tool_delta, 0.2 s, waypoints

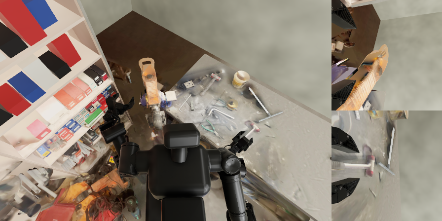R 560 1165 398, 72 35 61, 65 -1 -76, 56. L -276 998 638, 29 28 92, 96 -1 -29, 103. Camera 1218, -1 89 46, 100 1 0

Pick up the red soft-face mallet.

R481500507500499500499
